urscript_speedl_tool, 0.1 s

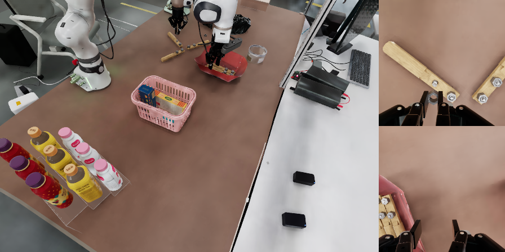R 174 673 906, -1 100 0, -74 -1 -67, 50. L -35 759 1379, 1 100 1, 93 0 -36, 19. Camera 852, 5 80 59, 100 -6 0

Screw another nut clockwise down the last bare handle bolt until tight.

speedl(in_tool([0.000, 0.000, 0.000, 0.00, 0.00, 0.00]), a=5) # right
rq_move(113) # right
speedl(in_tool([0.005, 0.001, 0.083, 0.00, 0.00, 0.00]), a=5) # left
rq_move(255) # left
